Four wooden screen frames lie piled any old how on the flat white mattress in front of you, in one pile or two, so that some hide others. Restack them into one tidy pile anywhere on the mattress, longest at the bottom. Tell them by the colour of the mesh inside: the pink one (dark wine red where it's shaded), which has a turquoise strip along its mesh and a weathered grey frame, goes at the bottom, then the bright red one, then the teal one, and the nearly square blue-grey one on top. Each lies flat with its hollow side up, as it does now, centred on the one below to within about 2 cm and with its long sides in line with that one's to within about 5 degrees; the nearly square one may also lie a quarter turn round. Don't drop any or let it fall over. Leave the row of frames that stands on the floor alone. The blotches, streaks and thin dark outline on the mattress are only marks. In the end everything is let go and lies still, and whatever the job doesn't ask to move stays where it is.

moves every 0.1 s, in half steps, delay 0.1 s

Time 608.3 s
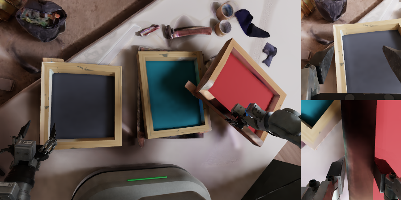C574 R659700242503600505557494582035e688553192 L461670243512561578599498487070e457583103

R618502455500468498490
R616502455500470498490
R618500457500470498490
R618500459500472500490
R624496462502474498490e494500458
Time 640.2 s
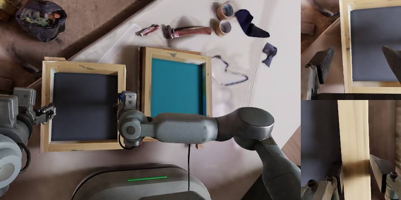C574 R528716258500597525600500500037e615616235 L460663258502593537600500496069e410545170

R482384511502500510490
R487392513502500510490
R485400513502500510490
R489426513502500508490
R489446513504500506490e505464530
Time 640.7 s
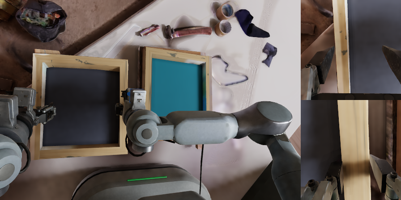C574 R527693258495597524600505501037e621610239 L460663258502593537600500496069e410545170

R492470510e501470524
R493482512
R490488508
R490488506
R490488508
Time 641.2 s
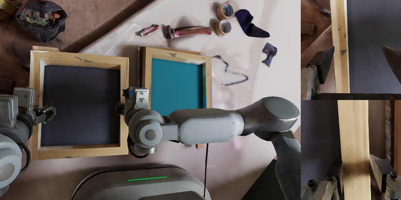C574 R527689258494597525600506501037e621607242 L460663258502593537600500496069e410545170

R490492506
R494494506
R496496504
hold
hold
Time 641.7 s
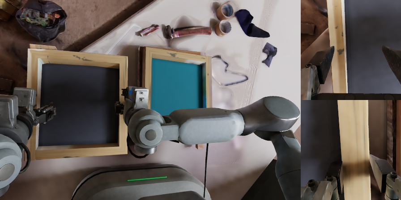C574 R526688259493596526600507501037e622606242 L460663258502593537600500496069e410545170

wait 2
R514500501
R526500501
R554502504
R572502505e566462503
R600502505498500500490e592450496
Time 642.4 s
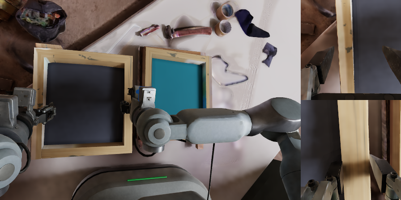C574 R532688260492596526600508500037e629604241 L460663258502593537600500496069e410545170

R619500509
R632502506498502498490
R632502504
R630502504
R632502504498502498490
